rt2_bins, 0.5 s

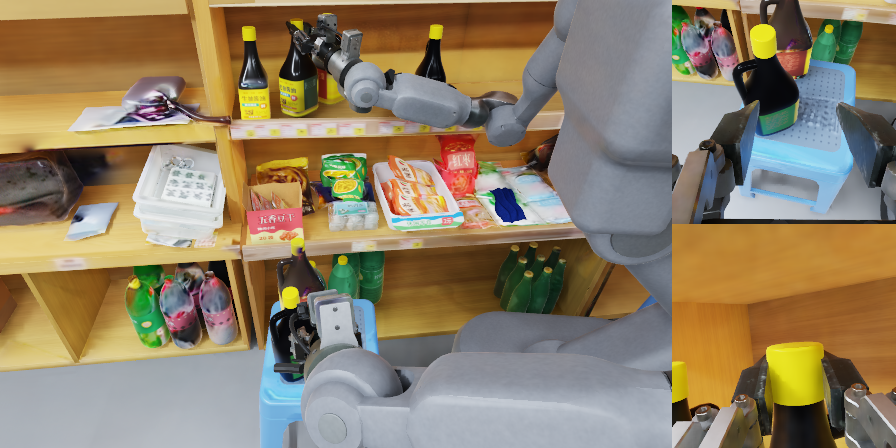R 629 -492 586, 67 -70 27, -72 -69 1, 31. L 474 249 306, 23 -77 -59, -96 -29 0, 51. Camera 397 704 870, 8 -79 -61, -99 -10 -1

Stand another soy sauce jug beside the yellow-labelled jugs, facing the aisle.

0 133 129 128 129 128 196 255 128 128 128 128 128 128 104
